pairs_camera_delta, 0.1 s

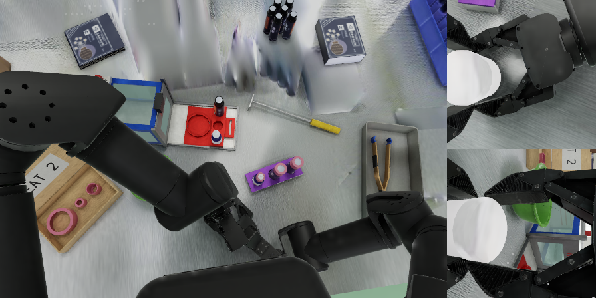R -30 160 796, -70 -52 48, 67 -72 20, 72. L -22 158 756, 0 27 96, -87 47 -13, 73. Camera 830, 0 -27 -96

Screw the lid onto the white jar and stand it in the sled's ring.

R: position x=+0 y=+0 z=+0 rotation rx=+0.0 ry=+0.0 rz=-0.1 grip=-8 | L: position x=-2 y=-2 z=+0 rotation rx=+0.5 ry=+2.2 rz=+10.0 grip=-41
